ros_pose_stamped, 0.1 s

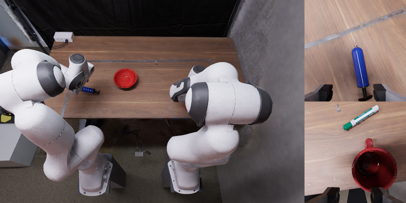R 357 -289 137, 0 1 -100, -16 -99 -1, 39. L 469 355 131, 11 20 -97, 91 -41 2, 53. Camera -179 -43 1112, 47 -2 -88, -2 -100 2
right_pose: {position: {x: 0.3569, y: -0.2886, z: 0.1369}, orientation: {x: -0.997, y: 0.082, z: 0.002, w: 0.004}}
right_gripper: {position: 0.0391}
left_pose: {position: {x: 0.4688, y: 0.3549, z: 0.1313}, orientation: {x: -0.833, y: -0.542, z: -0.101, w: 0.054}}
left_gripper: {position: 0.0534}

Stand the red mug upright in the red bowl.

right_pose: {position: {x: 0.3572, y: -0.2897, z: 0.1363}, orientation: {x: -0.997, y: 0.082, z: 0.003, w: 0.003}}
right_gripper: {position: 0.0396}
left_pose: {position: {x: 0.4573, y: 0.3687, z: 0.1383}, orientation: {x: -0.852, y: -0.520, z: -0.055, w: 0.033}}
left_gripper: {position: 0.0539}
